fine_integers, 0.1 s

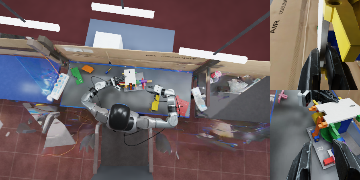R 241 -145 187, 12 91 -41, 99 -12 1, 23. L 321 46 123, 50 -87 0, 1 0 -100, 6. Camera 55 -72 1270, 15 2 -99, 15 -99 0
24095,-14464,18653,-16174,-14356,-10587,2348,32102,4557,12301,-5084,19234,-19219,590

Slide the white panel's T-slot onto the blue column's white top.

24096,-14463,18654,-16172,-14354,-10589,2422,31621,4256,12304,-5118,19316,-19282,0
